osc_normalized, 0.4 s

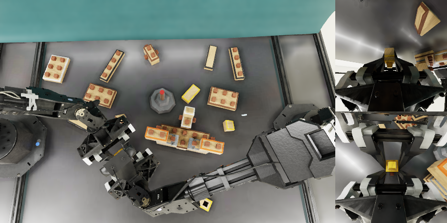R -60 112 26, 56 44 -70, 62 -78 1, 30. L -46 123 54, -40 -29 -87, 60 -80 -1, 31. Camera -120 -7 704, 29 -2 -96, -3 -100 1

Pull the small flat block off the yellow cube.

[0.002, 0.008, 0.007, 0.008, -0.004, -0.001, 1.00, -0.004, 0.000, 0.000, 0.063, -0.079, 0.005, 1.00]
